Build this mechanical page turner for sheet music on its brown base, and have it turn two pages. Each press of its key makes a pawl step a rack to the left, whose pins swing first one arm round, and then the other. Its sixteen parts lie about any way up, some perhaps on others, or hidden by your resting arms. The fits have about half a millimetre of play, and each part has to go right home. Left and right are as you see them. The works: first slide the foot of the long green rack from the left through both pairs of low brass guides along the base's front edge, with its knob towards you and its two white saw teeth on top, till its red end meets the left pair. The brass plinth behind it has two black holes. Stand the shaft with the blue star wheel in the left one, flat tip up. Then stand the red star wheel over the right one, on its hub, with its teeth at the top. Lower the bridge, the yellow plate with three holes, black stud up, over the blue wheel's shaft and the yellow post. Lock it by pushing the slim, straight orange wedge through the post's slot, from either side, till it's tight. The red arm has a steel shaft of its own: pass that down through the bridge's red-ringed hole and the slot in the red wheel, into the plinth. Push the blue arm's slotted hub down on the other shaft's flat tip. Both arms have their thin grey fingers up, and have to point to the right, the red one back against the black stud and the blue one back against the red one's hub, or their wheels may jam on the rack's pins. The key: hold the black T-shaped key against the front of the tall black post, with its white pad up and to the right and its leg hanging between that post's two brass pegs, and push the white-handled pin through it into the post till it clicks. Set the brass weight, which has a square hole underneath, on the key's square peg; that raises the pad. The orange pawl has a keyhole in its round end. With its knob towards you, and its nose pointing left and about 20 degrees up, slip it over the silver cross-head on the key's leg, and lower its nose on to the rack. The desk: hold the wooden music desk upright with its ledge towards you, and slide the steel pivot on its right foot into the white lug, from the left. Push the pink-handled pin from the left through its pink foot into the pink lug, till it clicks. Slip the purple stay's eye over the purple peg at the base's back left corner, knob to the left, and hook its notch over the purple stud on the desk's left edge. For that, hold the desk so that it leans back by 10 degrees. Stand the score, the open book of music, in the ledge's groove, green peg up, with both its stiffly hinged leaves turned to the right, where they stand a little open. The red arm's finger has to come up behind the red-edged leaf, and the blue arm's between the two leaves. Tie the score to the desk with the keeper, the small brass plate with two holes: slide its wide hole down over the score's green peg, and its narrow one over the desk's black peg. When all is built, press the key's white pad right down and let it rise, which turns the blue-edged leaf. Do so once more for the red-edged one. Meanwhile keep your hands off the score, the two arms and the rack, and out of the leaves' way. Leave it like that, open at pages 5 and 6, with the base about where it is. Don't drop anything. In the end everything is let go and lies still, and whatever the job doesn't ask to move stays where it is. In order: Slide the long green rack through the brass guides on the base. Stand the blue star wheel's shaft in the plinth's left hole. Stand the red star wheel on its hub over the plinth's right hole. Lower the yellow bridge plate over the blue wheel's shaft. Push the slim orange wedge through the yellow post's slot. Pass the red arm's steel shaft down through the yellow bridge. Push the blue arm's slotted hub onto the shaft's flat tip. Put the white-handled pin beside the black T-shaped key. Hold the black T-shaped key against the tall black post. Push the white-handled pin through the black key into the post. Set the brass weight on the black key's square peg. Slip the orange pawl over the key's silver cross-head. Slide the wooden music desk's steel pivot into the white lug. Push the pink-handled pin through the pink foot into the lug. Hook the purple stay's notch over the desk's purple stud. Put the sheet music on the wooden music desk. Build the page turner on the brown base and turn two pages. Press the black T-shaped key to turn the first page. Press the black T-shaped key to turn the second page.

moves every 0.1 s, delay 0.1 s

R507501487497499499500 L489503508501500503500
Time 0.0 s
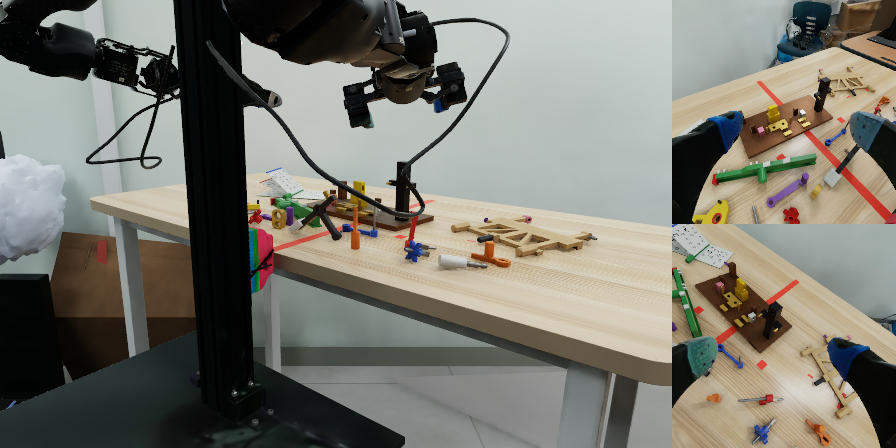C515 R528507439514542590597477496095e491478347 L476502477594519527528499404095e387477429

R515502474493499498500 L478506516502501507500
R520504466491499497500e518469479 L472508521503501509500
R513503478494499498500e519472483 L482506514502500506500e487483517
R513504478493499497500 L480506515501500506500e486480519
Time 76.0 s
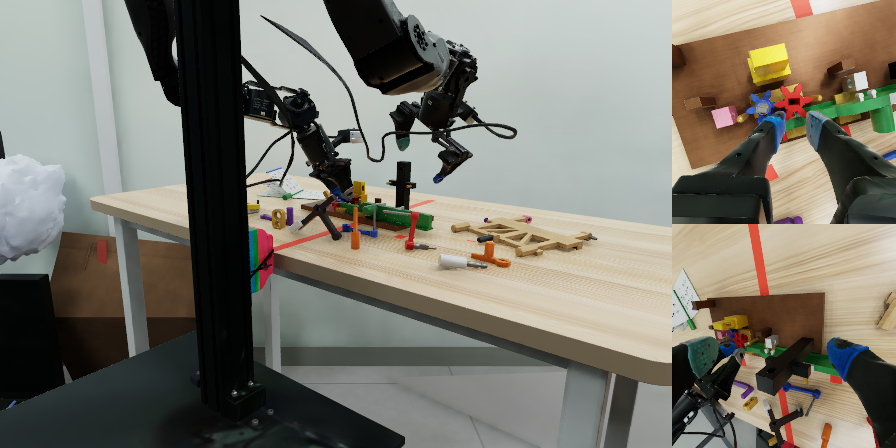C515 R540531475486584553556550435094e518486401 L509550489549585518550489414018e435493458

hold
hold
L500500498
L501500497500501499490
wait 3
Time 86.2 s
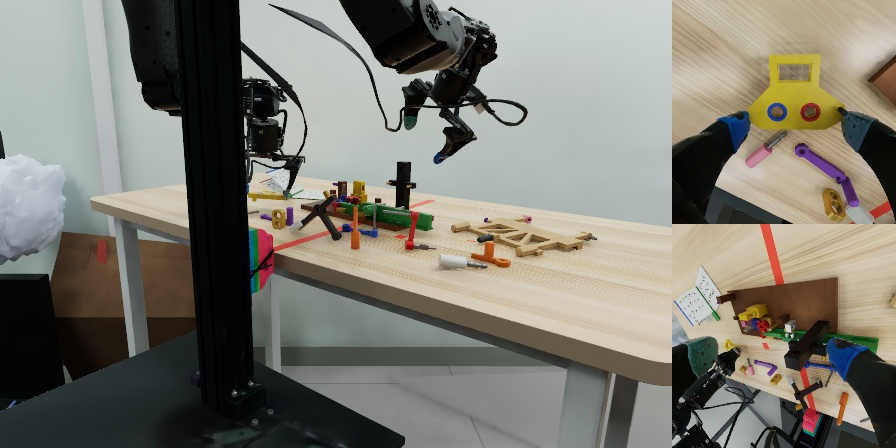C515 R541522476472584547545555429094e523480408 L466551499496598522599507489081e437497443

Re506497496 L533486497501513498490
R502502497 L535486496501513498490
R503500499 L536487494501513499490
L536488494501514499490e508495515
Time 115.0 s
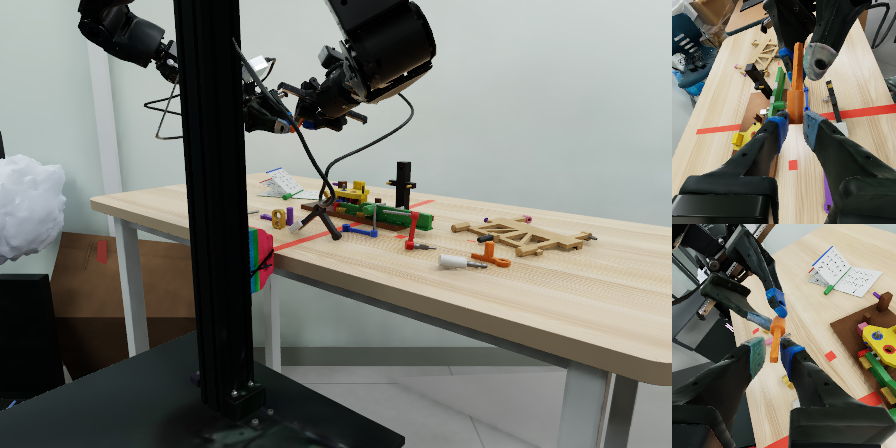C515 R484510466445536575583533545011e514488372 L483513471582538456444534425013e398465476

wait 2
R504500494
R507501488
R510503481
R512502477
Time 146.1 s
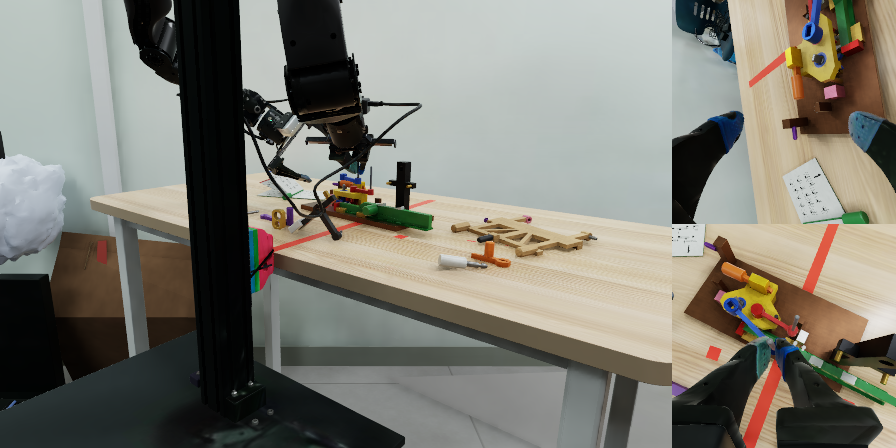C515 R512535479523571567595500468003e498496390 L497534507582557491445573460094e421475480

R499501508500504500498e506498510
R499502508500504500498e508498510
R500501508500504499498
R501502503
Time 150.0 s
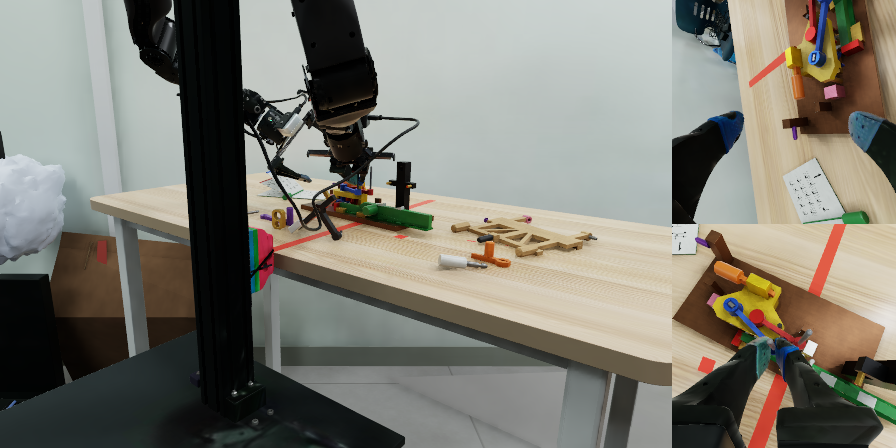C515 R512541483522571567595500469003e503495394 L497534507582557491445573461094e421475480

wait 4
R500500500
R499500500500500500514
R500500500500500500507
hold
hold
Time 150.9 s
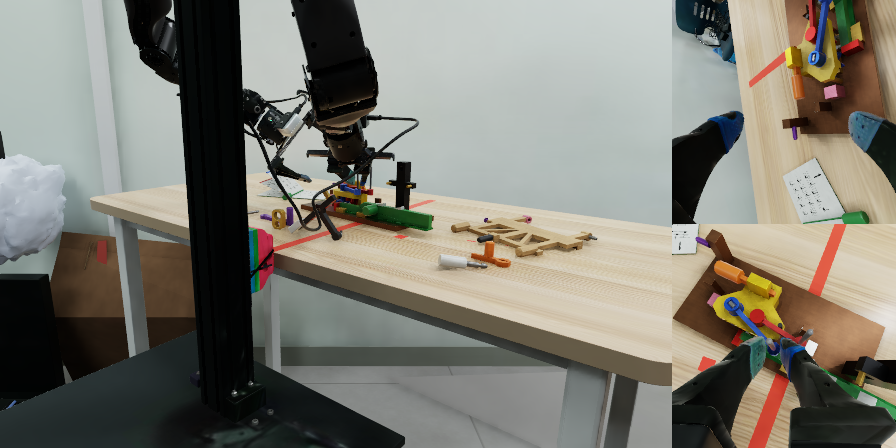C515 R512541483522571567595500469011e503495394 L496534507582557491445573461094e421475480

hold
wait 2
R498498495
R497497489
R495495483
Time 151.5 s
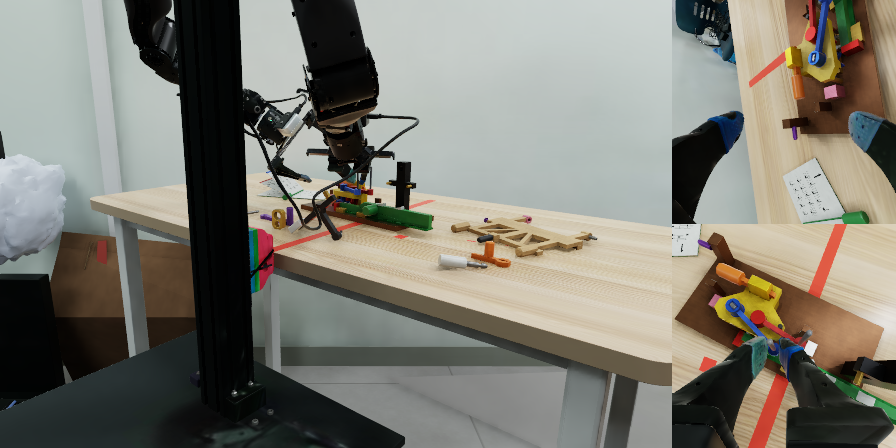C515 R512540482522570568595501469010e503495392 L496534507582557491445573461094e421475480

R493495479
R496497483498492497522
R500500487496485495522
R506501486495483494512
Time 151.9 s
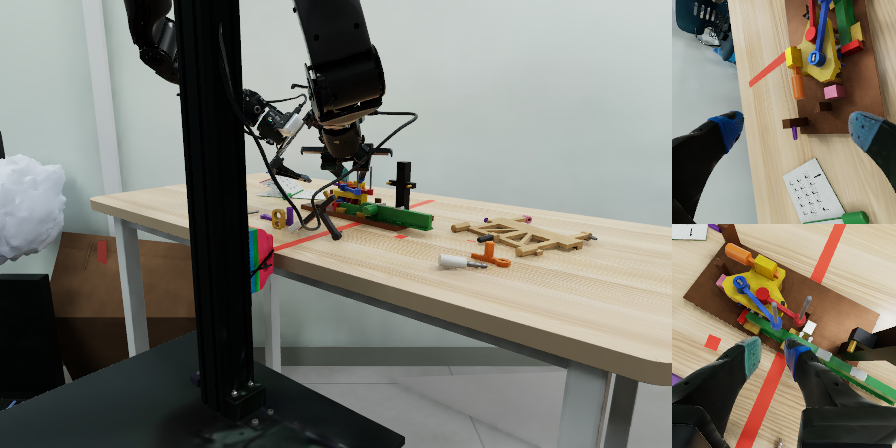C515 R510540476519571567597498476024e505494387 L496534507582557491445573461094e421475480

R508499486496483493500
R509501482495484493500
R510502479495483494500
R512502476495483494500
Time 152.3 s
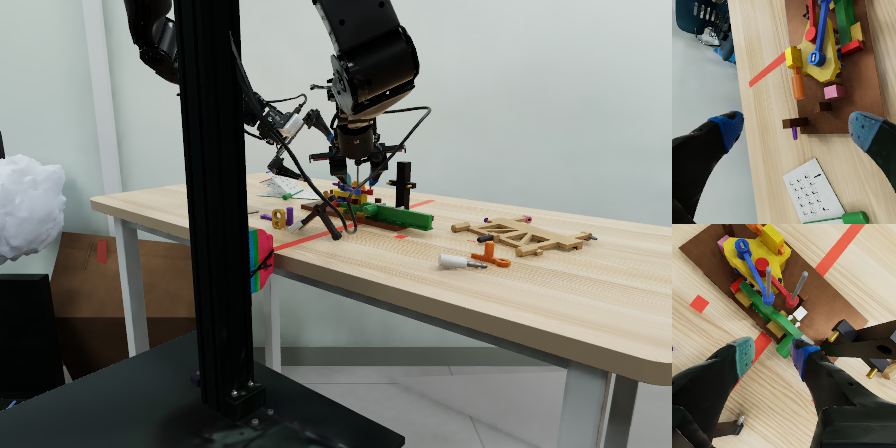C515 R513541468507575565599487504031e514490380 L496534507582557491445573461094e421475480

R514503474495484493500
R513503472495483493500
R514503470496483494500
R516503468496483494500
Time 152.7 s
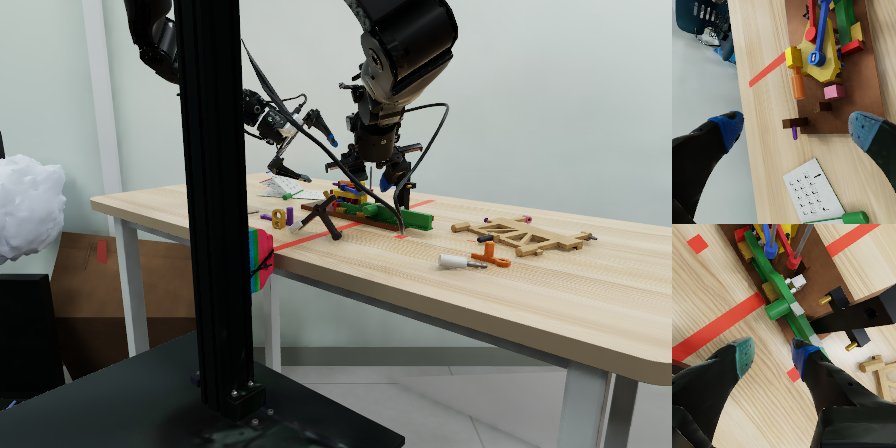C515 R519542456498579561594480528031e521483373 L496534507582557491445573461094e421475480

R516504467495483493500
R516504467495483493500
R517504467495484493500
R512503479496490496500
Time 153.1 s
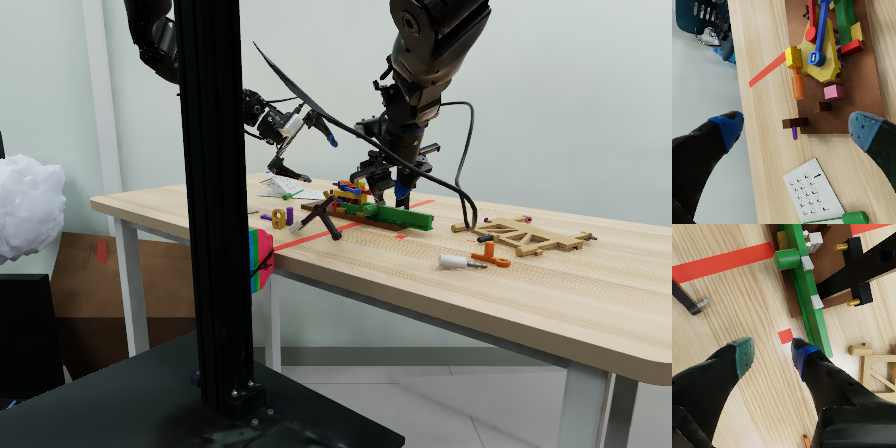C515 R525543443492583555582474551031e527476367 L496534507582557491445573461094e421475480

R511504478496490496500
R513504473496486495500
R513504477496491496500
R513504478496490496500
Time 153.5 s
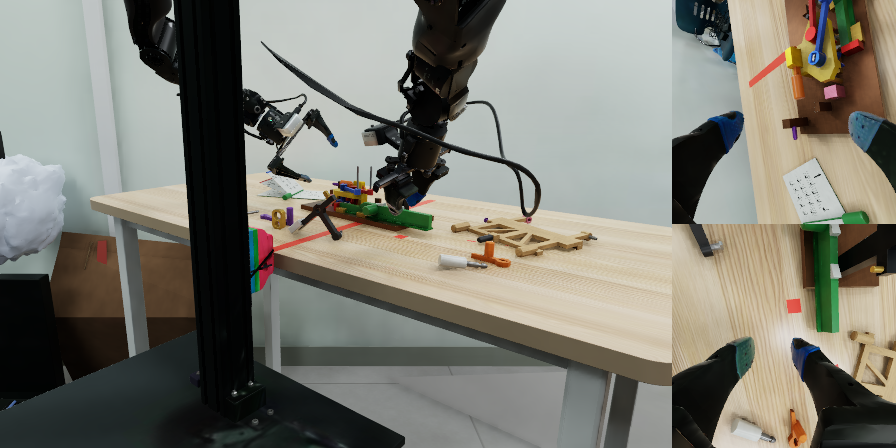C515 R530545434489587549572473564031e529470364 L496534507582557491445573461094e421475480

R513504473496485495500
R518506465494484493500
R518505466494484493500
R515505470495484493500
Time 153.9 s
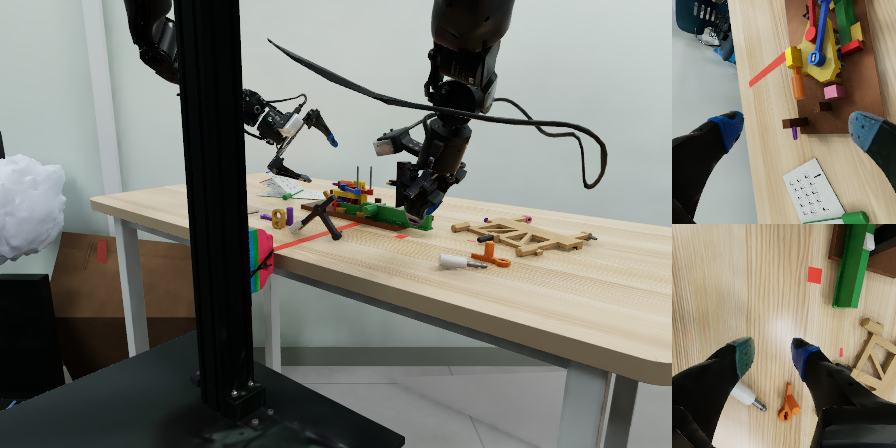C515 R534546424485589543556472578031e531466362 L496534507582557491445573461094e421475480

R515505473495485494500
R509503484497491496500
R509502487497492496500
R508502486497489496500e504493502
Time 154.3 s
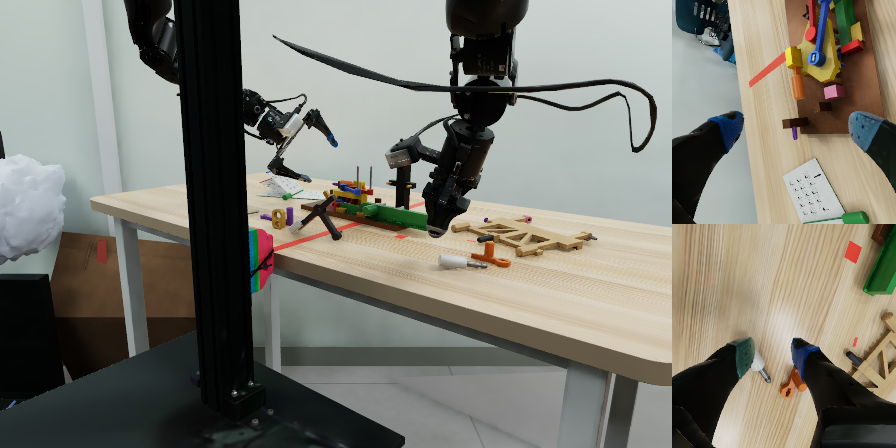C515 R538548415484593534536474589031e532462361 L496534507582557491445573461094e421475480

R509502485497490495500e504493501
R508501488497490495500
R505501491497491497500
R506501492498492497500
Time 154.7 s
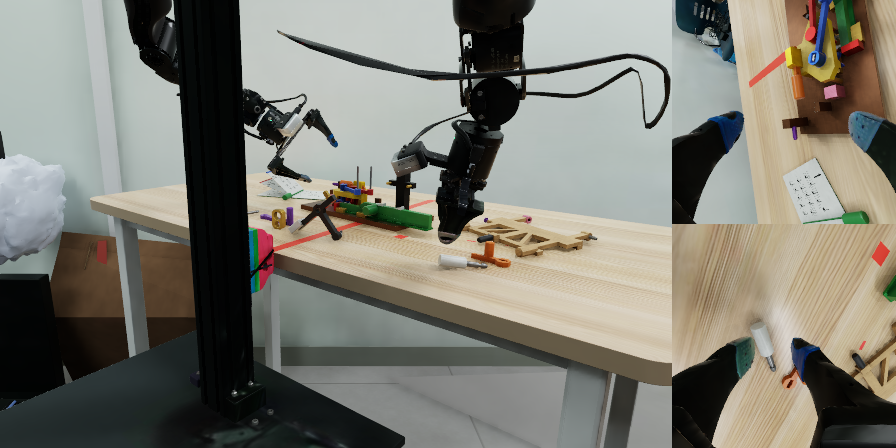C515 R541549410485595528521476595031e533460362 L496534507582557491445573461094e421475480

R506501492498493497500
R504501495498496498500
R504501496498493497500
R503502494497488495500
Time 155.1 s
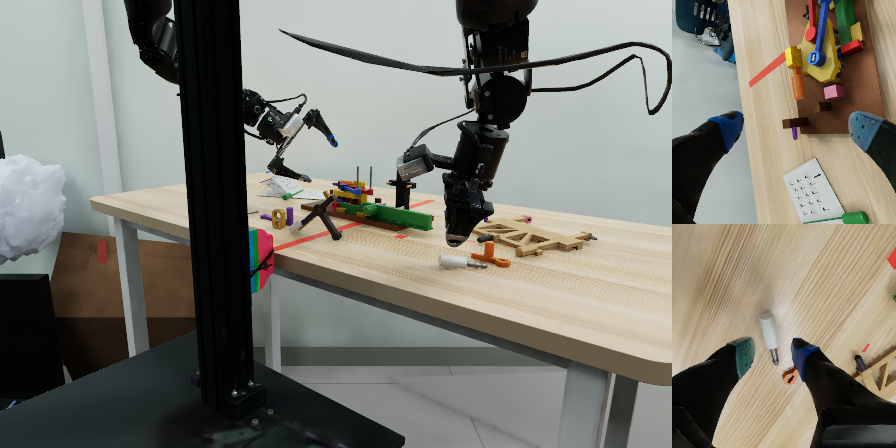C515 R543549408486596524513477597031e534460362 L496534507582557491445573461094e421475480

R502502495497490496500
R501501499499495499500
hold
hold
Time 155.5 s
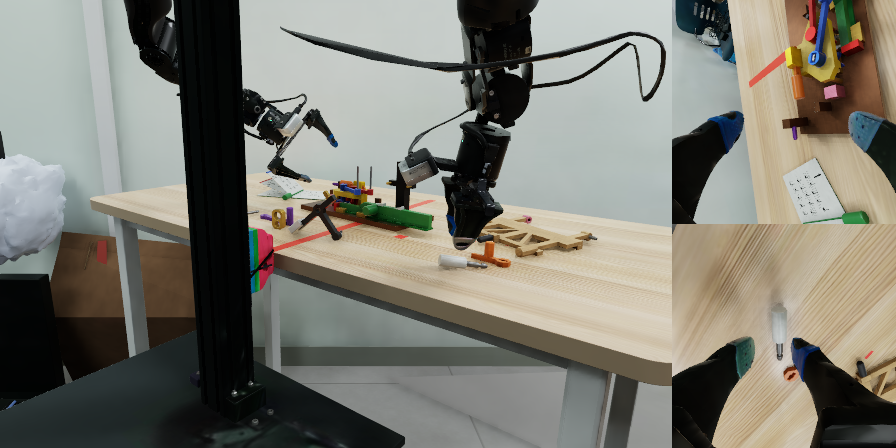C515 R544550406487597519502481598031e534460362 L496534507582557491445573461094e421475480

hold
hold
hold
hold
hold
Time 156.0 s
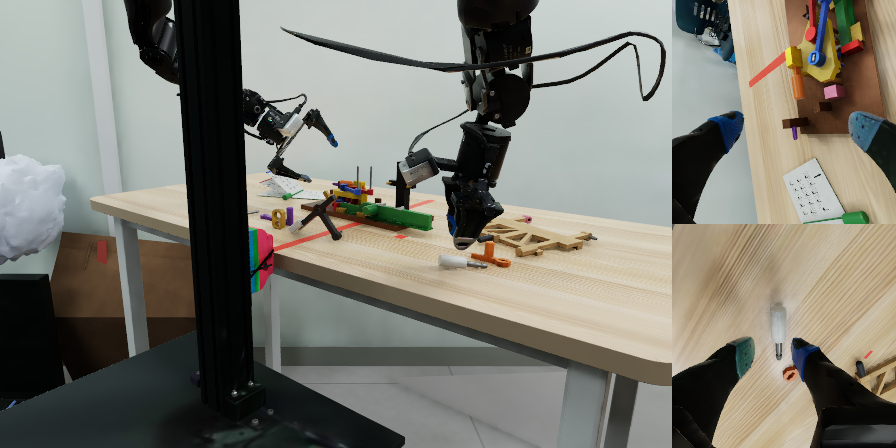C515 R544550406487597520502480598031e534460363 L496534507582557491445573461094e421475480

hold
R498505502
R497510503500501500500
R496511503
R498507501
R498506499
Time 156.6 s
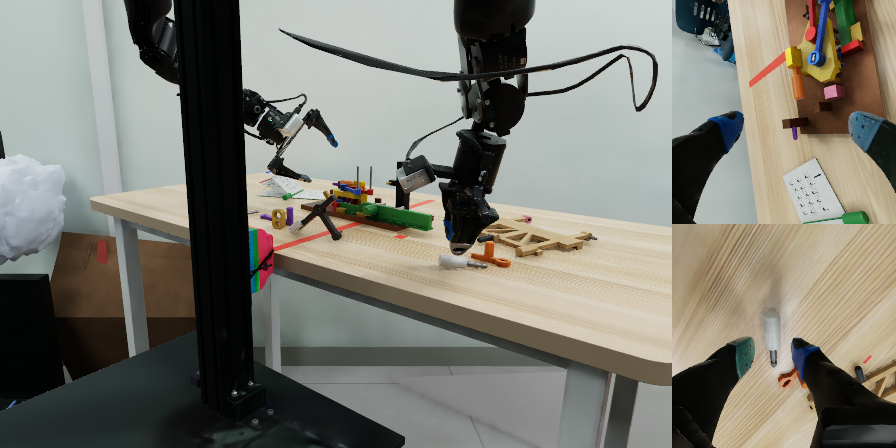C515 R543552408488597520502480598031e534462364 L496534507582557491445573461094e421475480

R499507499
R498509499e495510500
R498509499e495510500
R498508500
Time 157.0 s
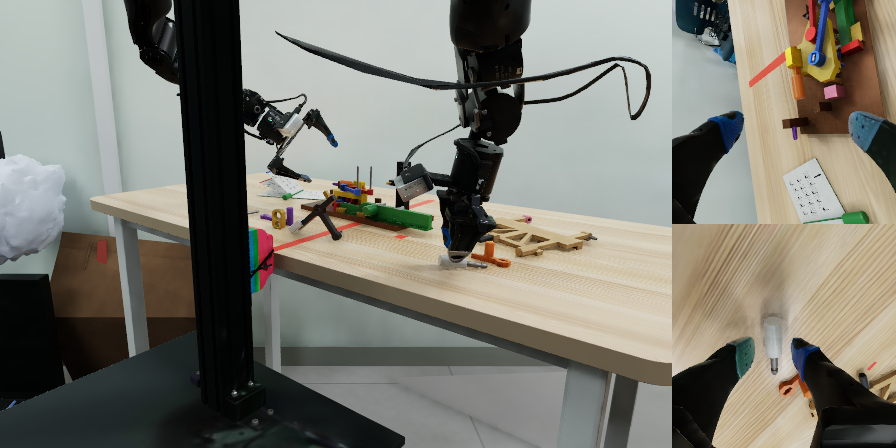C515 R543555408488597520501480598031e533464365 L496534507582557491445573461094e421475480

R500505499
R500502500500501500470
R500500499500500500470
R500500499500500500484
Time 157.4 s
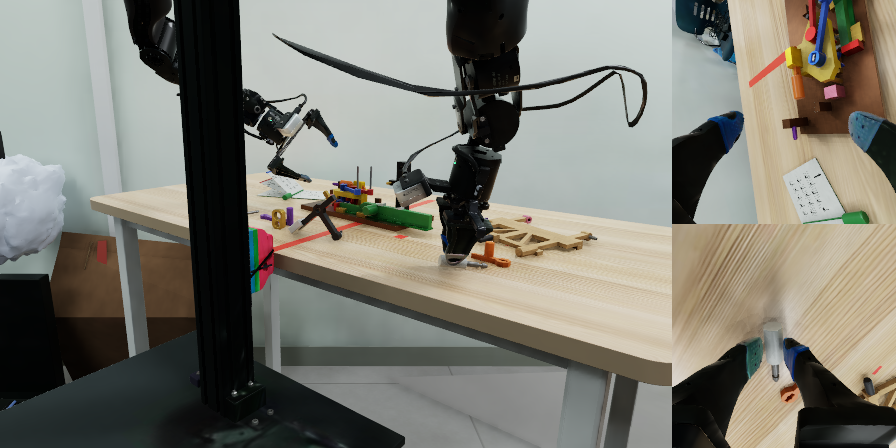C515 R542557408488597520502480598017e533466365 L496534507582557491445573461094e420475480

R500500500500500500485
R500500500500500500485
R500500499500500500485
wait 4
R494497508500505499490 L494496502
R488495516500509497490 L488493504
R480492525501509498490 L479489507
R476492530501507499490 L475485506
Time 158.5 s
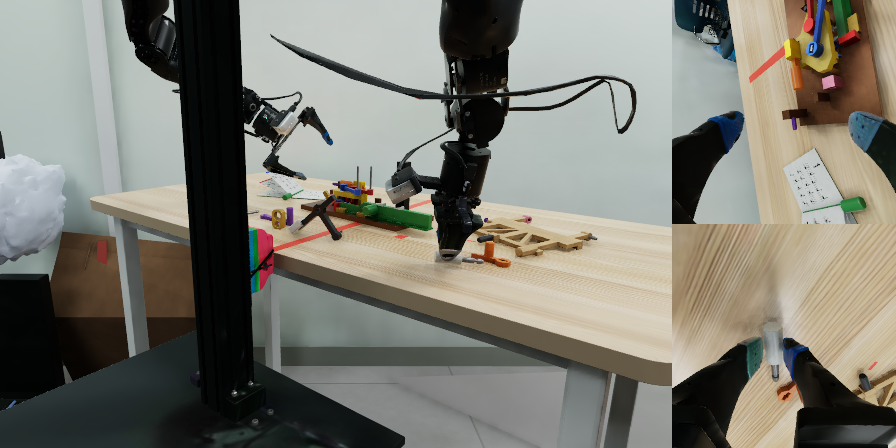C515 R539555413494598520511481597016e532467365 L492532509581557491444574462094e417473481

R482494522501504500490 L482489505
R483493521501503500490 L488494502
R482491524500505499490e502505511 L491494499
R476489532502505500490e507502518 L486493502
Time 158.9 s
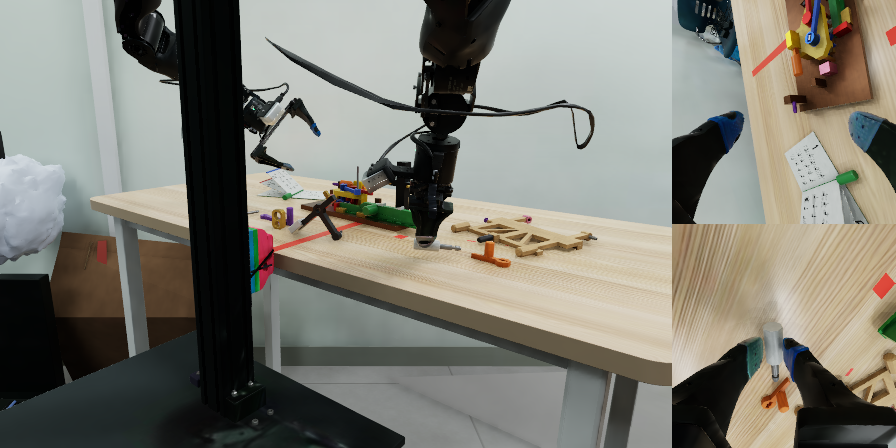C515 R532553422497598521519480596016e531470368 L486528512582557491444574462094e412470481

R477487531501503499490 L491497501
R480486529501503499490 L498500498
R479486531501503499490 L500501497
R487491520 L500500497
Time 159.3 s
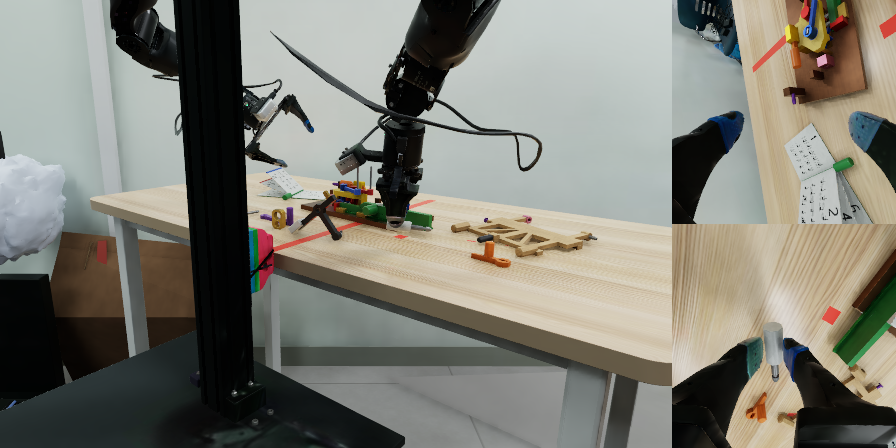C515 R524548433500598522526479594016e533472375 L483527513581558492444574462094e410469481

R486491520501501500490 L500501497
R484490522500503499490 L501500499
R478486531501503499490
R485490521
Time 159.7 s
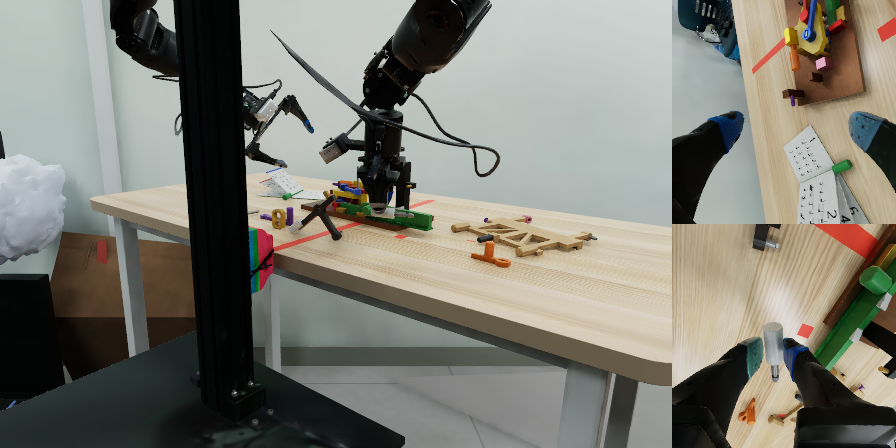C515 R519545441502598522529479593016e532475381 L483527512581557491444573461094e410469481

R487492521501502499490
R485492524500504498490
R476489533501504500490
R487493521501503500490e497502522
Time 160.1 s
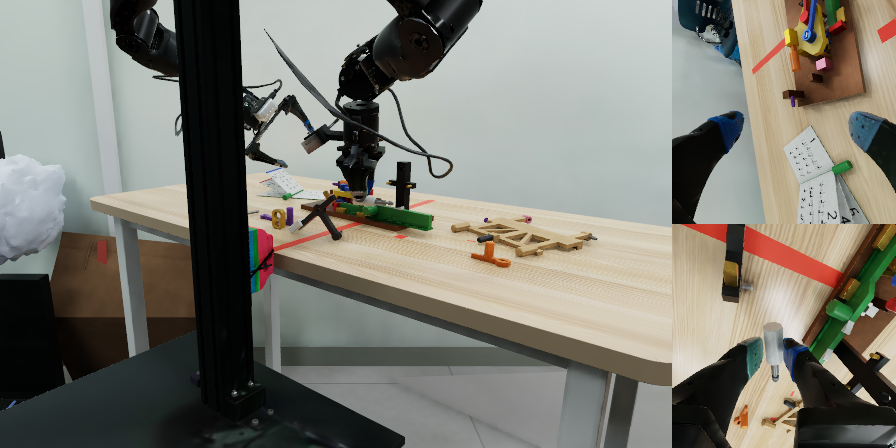C515 R510542451504598522532478592016e529479390 L483527512582557491444573461094e410469481

R488500520501504499490e494503522
R486507522500505497490
R474507528501505499490
R479513521500505499490
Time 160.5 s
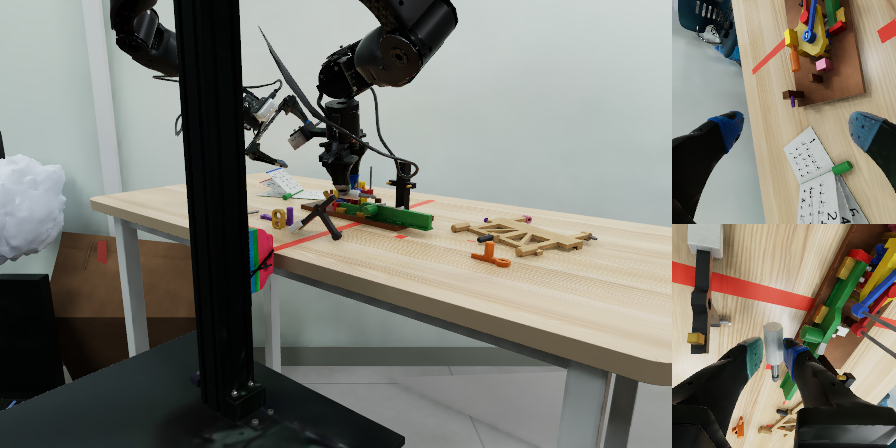C515 R503542461507597524539475589016e524482400 L483527512582557491444573461094e410469481

R487518514499505498490
R491519508499505498490
R491515507499504499490
R493511505
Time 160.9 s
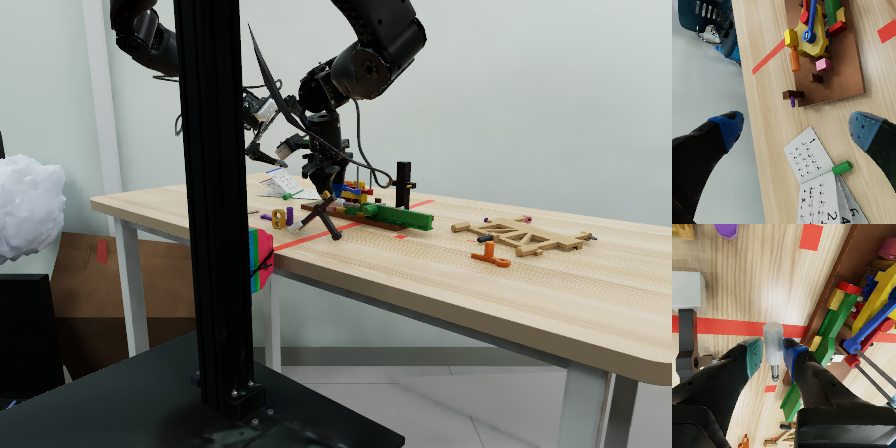C515 R499548465510597523544475586016e518485406 L483527512582557491444573461094e410469481

R495509503500502499490e488507502
R498508502e488507499
R495508501499502501490
R497506502500502500490
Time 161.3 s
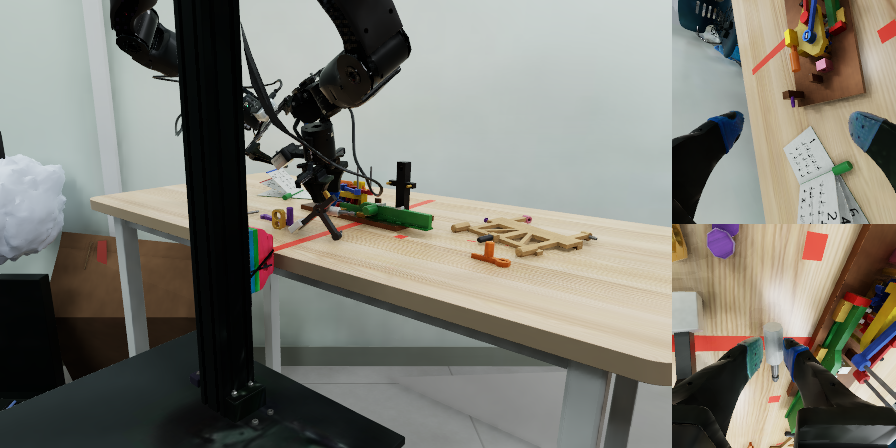C515 R498552467512597523546474585016e513487407 L483527512582557491444573461094e410469481

R497506502500502499490
R497507502500502499490
R497505502
R498503500
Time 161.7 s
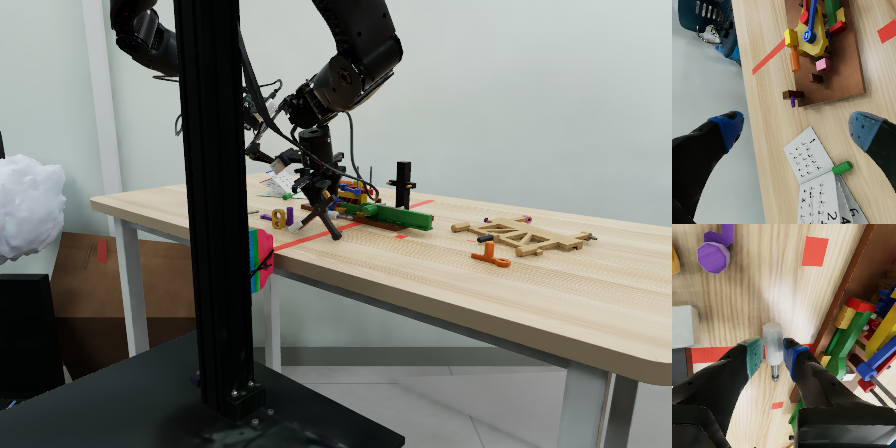C515 R497554468513597522549474583016e511488408 L483527512582557491444573461094e410469481

hold
hold
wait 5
R500502501498501501490
R501505502496501502490
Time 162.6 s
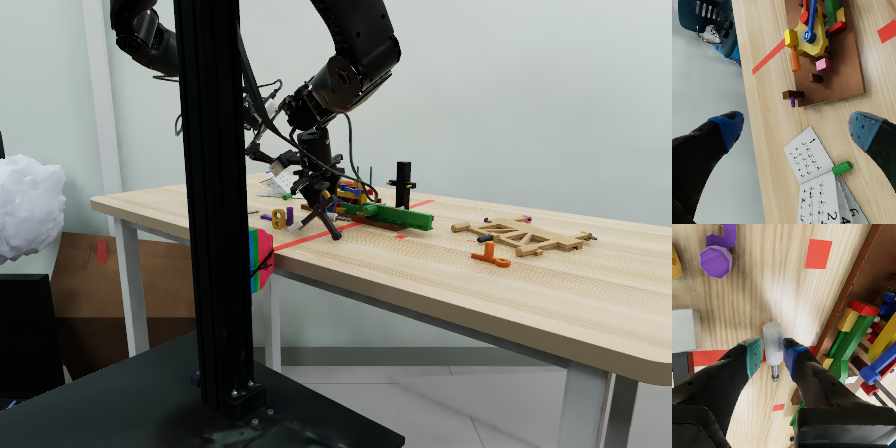C515 R496555467514597521549475584016e510488409 L483527512582557491444573461094e410469481

R501507501496500502490
R502506501497500500490
R501505500
R501502500
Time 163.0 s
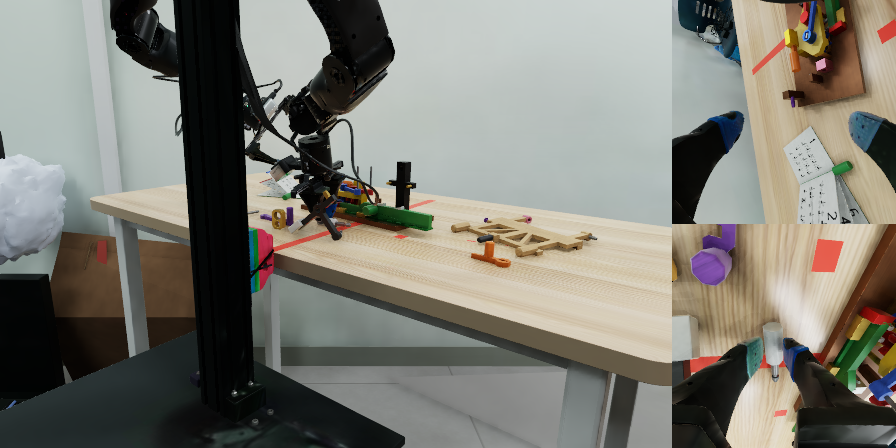C515 R496557468512598518549479584016e509488411 L483527512582557491444573461094e410469481

R502501499
R502501498
R502501498
R502501498
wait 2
R500500499499500500514
R500500500500500501510
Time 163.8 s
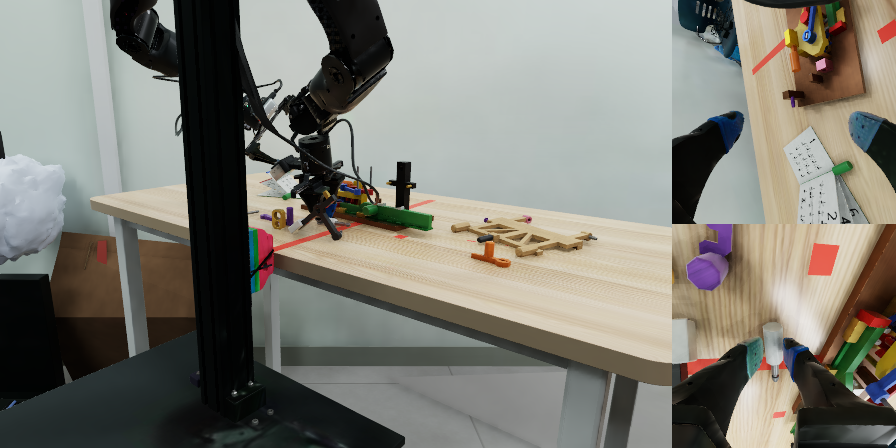C515 R496557468512598518549479584017e508487412 L483527512582557491444573461094e410469481

R500500500500500500507
hold
hold
hold
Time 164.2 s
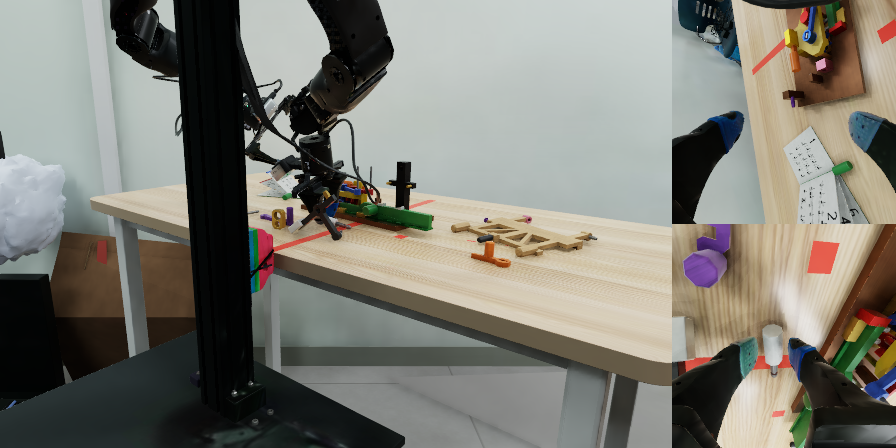C515 R497557468512598518549479585025e509487412 L483527512582557491444573461094e410469481

R499495498
R498489497
R498482498
R498478499
R500479496
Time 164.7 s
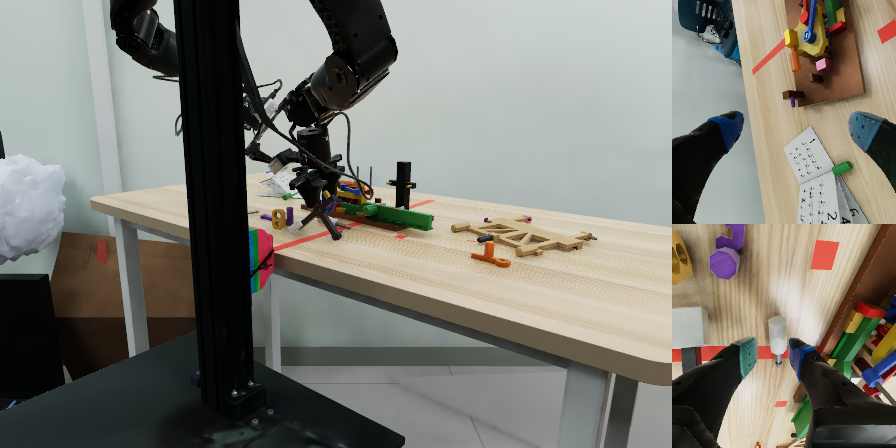C515 R495552467512598516549480585025e510488409 L483527512582557491444573461094e410469481

R502482493501501501500
R505484491501503500500
R506484492501504500500
R508486492501506500500
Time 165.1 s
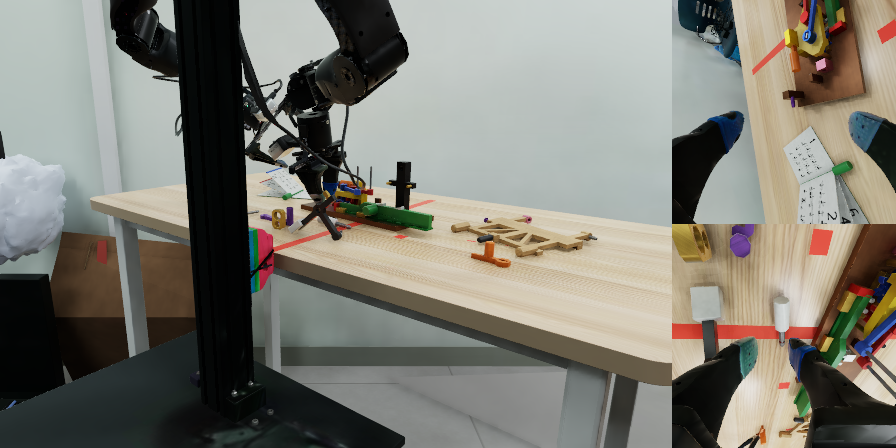C515 R496545463512598516551480584025e513488406 L483527512582557491444573461094e410469481

R511487493501507500500e514494494
R513489493501508500500e515493495
R518489495501507498500
R518492496501507499500
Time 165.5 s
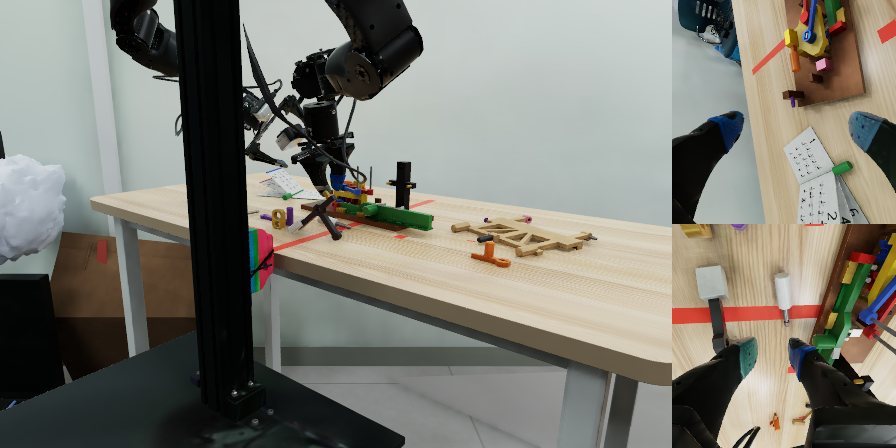C515 R500542459513598515559481579025e517487403 L483527512582557491444573461094e410469481

R519493497501507500500
R519495498501507499500 L501505485496498503460
R518496499501506499500 L502510471491495506460
R514497500501505499500e510493499 L502510467490497506460
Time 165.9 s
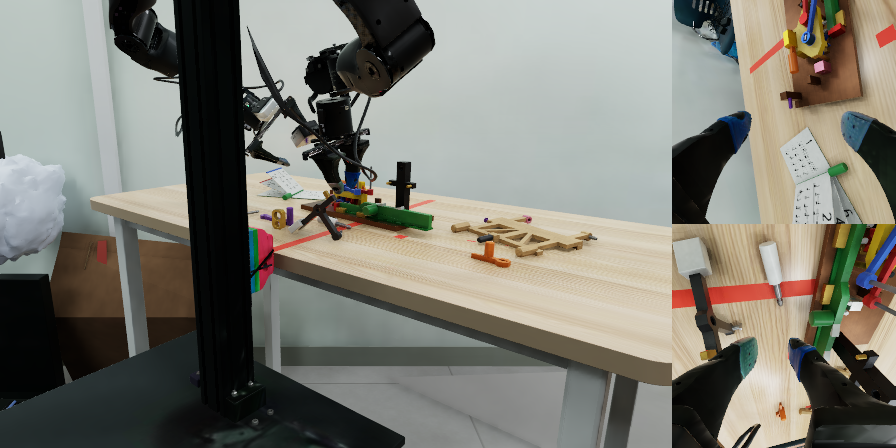C515 R506541457514598513565481573025e520485401 L484528509580559491444570457071e409469481

R514497500501505499500e511492500 L501510468491497506464
R515497500501504499500 L501511468492496506477
R514498499500504499500 L500512465491497506491
R514498499500504499500 L500511465491496506500
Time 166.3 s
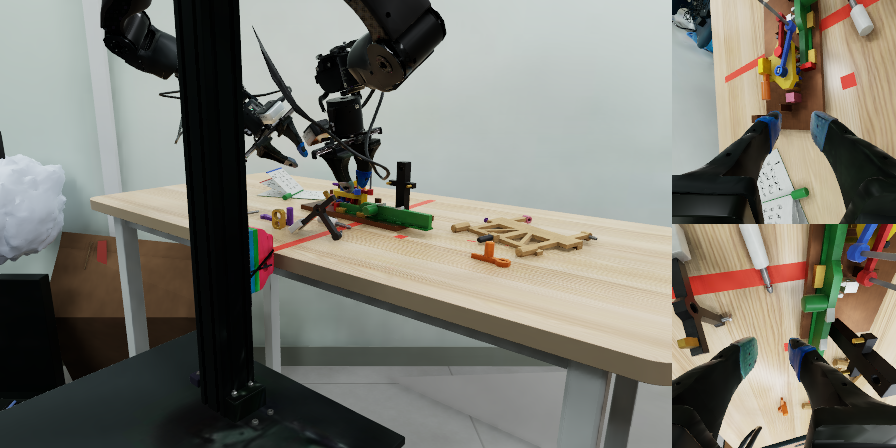C515 R511540456515598512569480569025e523484400 L485533496576564487441559445026e406470478

R515498500501505500500 L501511466491496506500
R517498500501505499500 L501511465491497506500
R516498500501505499500 L502511465491496506500
R515498500501504500500 L503511462491496506500
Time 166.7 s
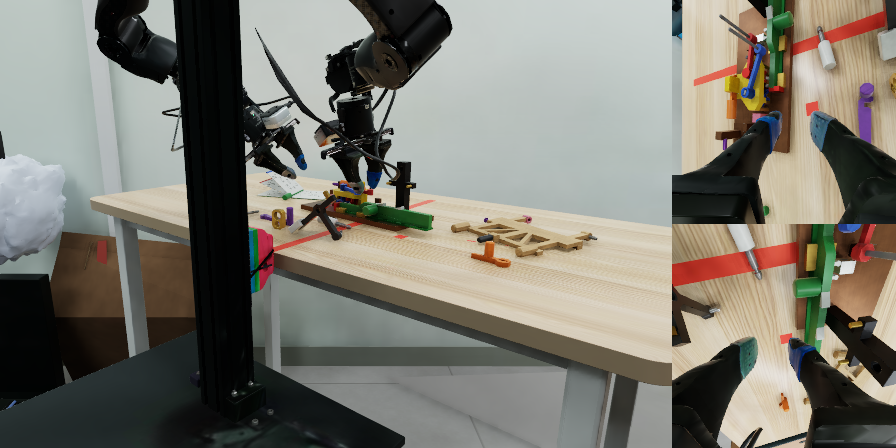C515 R515540455516598511573481566025e524483398 L485537483571569484441546434026e405473476

R515498499501504499500 L502511464491497506500
R517497499501505499500 L502511464490497506500
R517497499501505499500e508492499 L502511465489496507500
R517497499500505499500e508492499 L502509469491496506500
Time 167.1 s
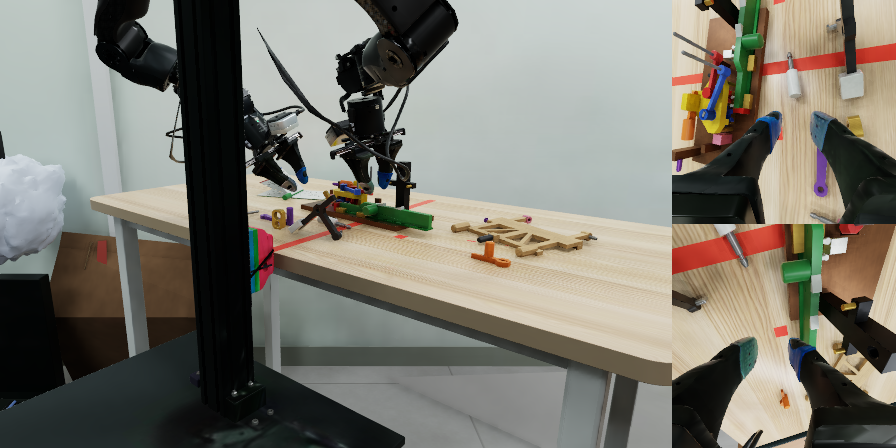C515 R520540455516598511577481561025e526482397 L486542470566573479442531425026e406476473

R520497498500506499500 L501508476492497506500
R521497497501507499500 L500507481492497506500e506503501
R523496497501507499500 L501506484494497504500e506502502
R518496498501506499500 L500506488496498504500
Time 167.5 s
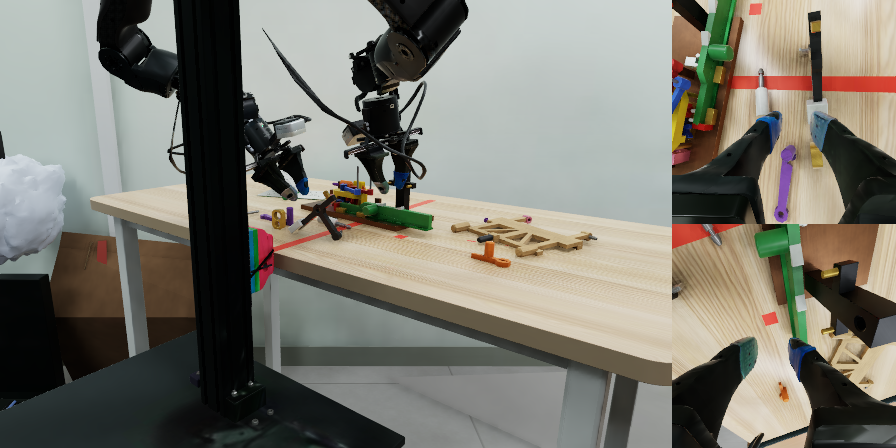C515 R527540453517598509581481555025e528480396 L487545460561574473444517419026e408479472

R514496499501504499500 L501503492496498503500
R511496499501503500500 L501503494496498503500
R511496500501503499500 L500504494496498504500
R511496500500504499500e507492500 L500504494495498504500
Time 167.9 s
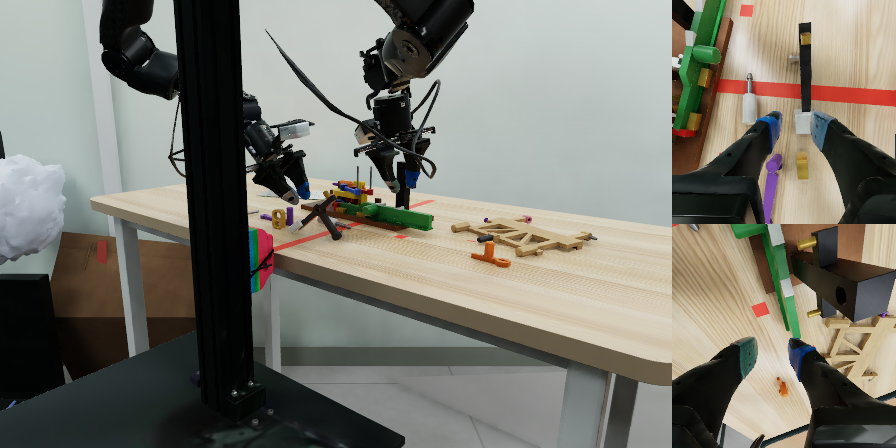C515 R531539452518598508584480550025e530478395 L488546456559575470446509416026e409481471

R510496499500504499500e507492501 L500504495495498504500
R512496499501503498500 L500504495496498504500
R508497499 L500503496497498503500
R505498500 L500502499
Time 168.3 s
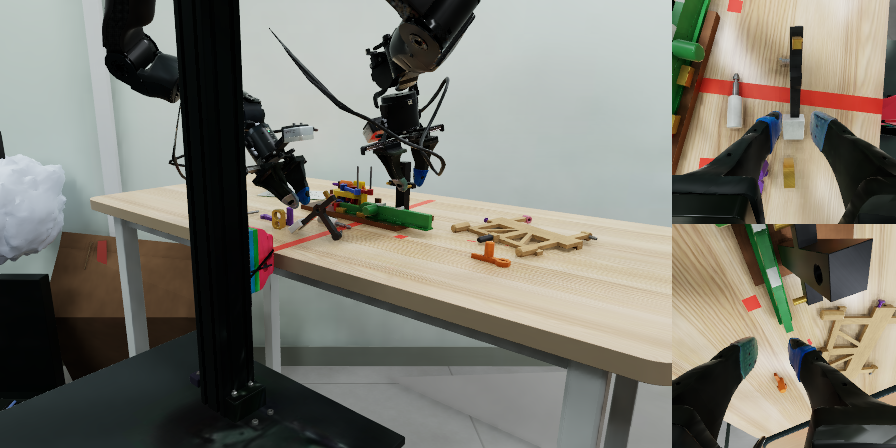C515 R534539451519598508586480548025e531477394 L488547453556576467447502415026e411482471

R503498501 L499502501
R503497502 L499501501
R502498501
R502498501
R502498501
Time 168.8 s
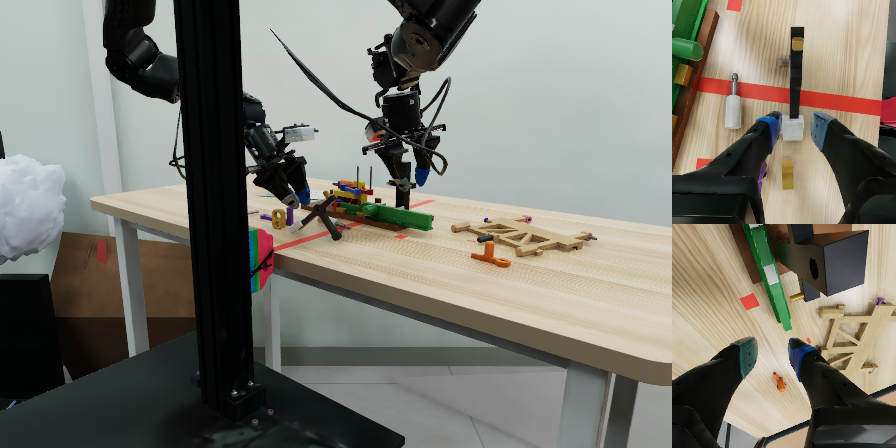C515 R535538451519598508586480547025e531476394 L488547453556576467448501415026e411482471

R501499501
hold
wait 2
L503505498
L505509497
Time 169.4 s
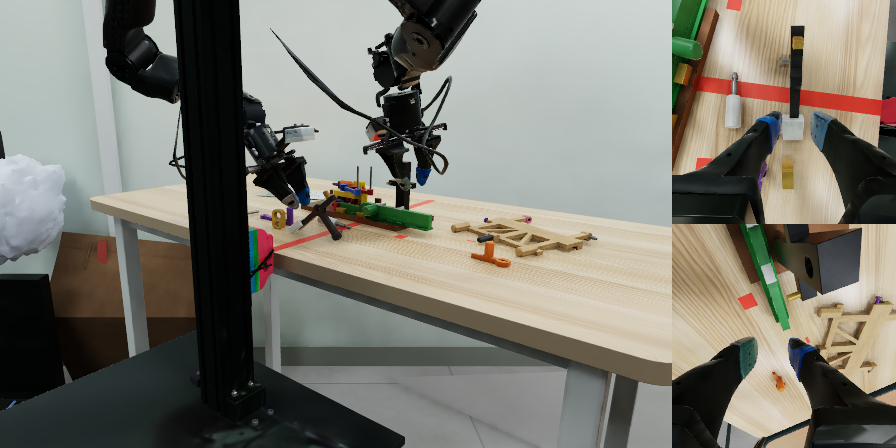C515 R535538451519598508586479547025e531476394 L488548453556576467448500414026e412482470

L506510496
L503506498
L503505497
L504506497
